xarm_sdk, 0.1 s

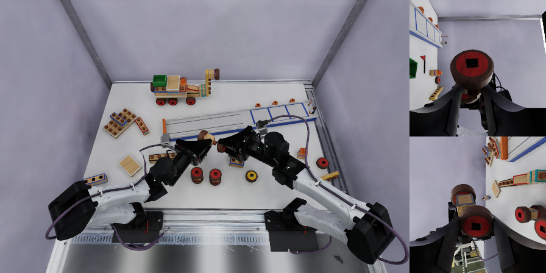R 222 -38 241, 59 77 -23, -2 -27 -96, 51. L 224 23 248, 82 -56 6, -5 3 100, 31. Camera -173 15 960, 51 2 -86, 1 -100 -2
right.set_servo_cartesian([221.6, -37.9, 240.6, -103.4, -7.9, -35.5])
right.set_gripper_position(519)
left.set_servo_cartesian([224.3, 23.3, 248.0, 86.4, -0.1, 55.7])
left.set_gripper_position(315)

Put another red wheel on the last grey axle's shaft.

right.set_servo_cartesian([221.7, -36.4, 254.2, -101.3, -8.4, -35.8])
right.set_gripper_position(109)
left.set_servo_cartesian([224.2, 23.1, 248.2, 86.4, -0.1, 55.6])
left.set_gripper_position(0)
